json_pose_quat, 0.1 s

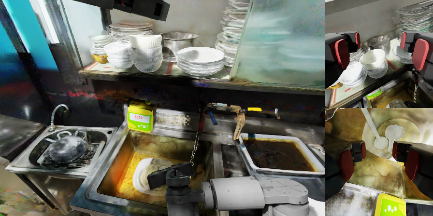R 611 -15 110, 57 6 -82, -27 96 -12, 79. L 618 53 863, 84 -51 -21, -55 -79 -28, 106. Base. Head 0 35. Camera 131 0 876, 81 1 -58, 0 -100 0
{"right": {"position": [0.611, -0.015, 0.110], "rotation": [0.302, -0.149, 0.942, -0.016], "gripper": 0.079}, "left": {"position": [0.618, 0.053, 0.863], "rotation": [0.080, 0.713, -0.314, 0.622], "gripper": 0.106}, "base": [0.000, 0.000, 0.000], "head": [0.000, 0.618]}

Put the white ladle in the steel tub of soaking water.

{"right": {"position": [0.616, -0.024, 0.104], "rotation": [0.302, -0.152, 0.941, -0.015], "gripper": 0.052}}
